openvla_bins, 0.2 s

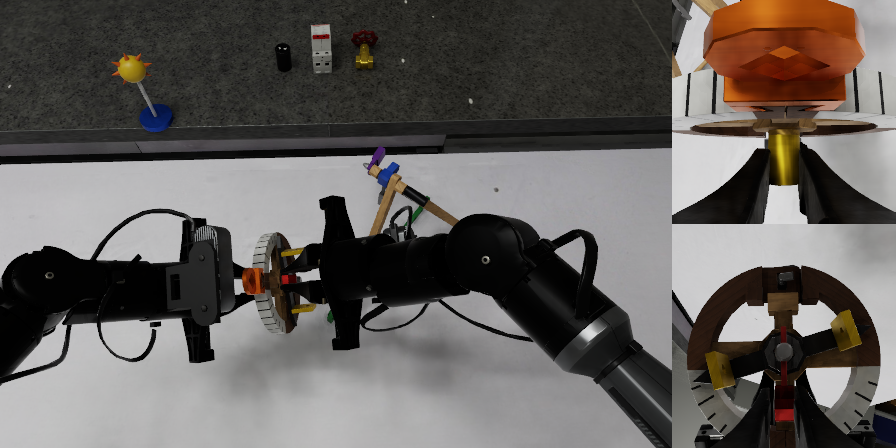R -47 61 508, -72 19 66, 9 98 -17, 9. L -100 73 542, 69 5 72, 10 98 -16, 16. Camera 710, 0 -48 -88

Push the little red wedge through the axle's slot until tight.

128 128 129 128 128 128 0 128 128 128 128 128 128 0
